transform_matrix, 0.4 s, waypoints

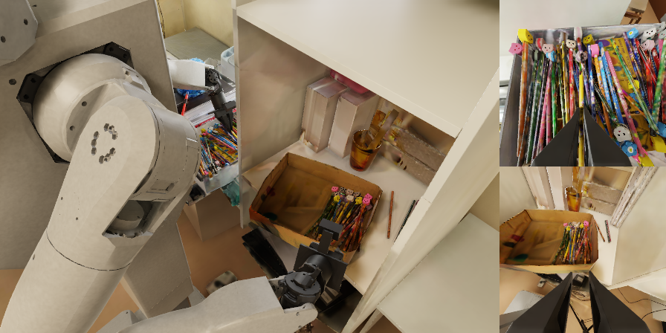R 287 -379 342, 85 18 -50, 25 -96 9, 26. L 558 257 151, -12 -62 -78, -98 21 -1, 6. Camera -124 -527 1053, 48 48 -73, 70 -71 0
right matrix: 0.471 0.252 0.846 0.287 0.200 -0.964 0.176 -0.379 0.859 0.086 -0.504 0.342; gripper: 0.026
left matrix: -0.170 -0.978 -0.119 0.558 -0.758 0.207 -0.618 0.257 0.630 -0.015 -0.777 0.151; gripper: 0.006

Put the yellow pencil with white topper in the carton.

right matrix: 0.471 0.251 0.846 0.287 0.200 -0.964 0.175 -0.379 0.859 0.087 -0.504 0.341; gripper: 0.027
left matrix: -0.170 -0.978 -0.119 0.561 -0.758 0.207 -0.618 0.259 0.630 -0.015 -0.777 0.162; gripper: 0.000
